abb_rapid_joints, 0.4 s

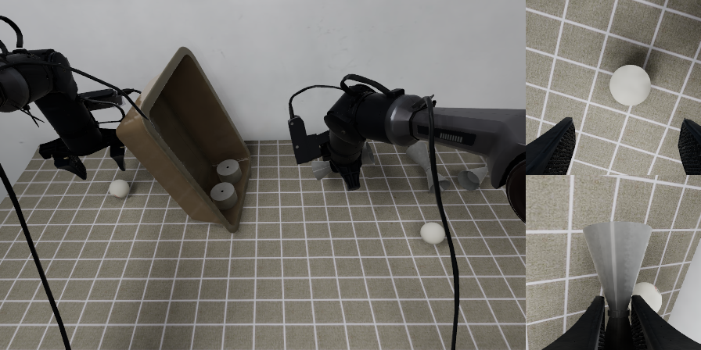R joints 27 125 -93 -29 44 -51, 479 -126 79, 46 -13 -88, 88 15 45, 17. L joints 6 122 -101 -1 64 -10, 464 338 101, 14 4 -99, 26 -96 -1, 65. Camera 17 20 535, 69 1 -72, -1 -100 -3
T_ROB_R: MoveAbsJ [26.6,124.5,-92.6,-28.6,44.4,-51.3], vmax, fine, tool0;
T_ROB_R: g_MoveTo 16.6;
T_ROB_L: MoveAbsJ [5.9,122.2,-100.7,-1.1,64.2,-10.2], vmax, fine, tool0;
T_ROB_L: g_MoveTo 64.9;

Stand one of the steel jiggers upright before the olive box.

T_ROB_R: MoveAbsJ [34.6,131.1,-96.9,-57.7,50.2,-57.6], vmax, fine, tool0;
T_ROB_R: g_MoveTo 0.0;
T_ROB_L: g_MoveTo 65.8;
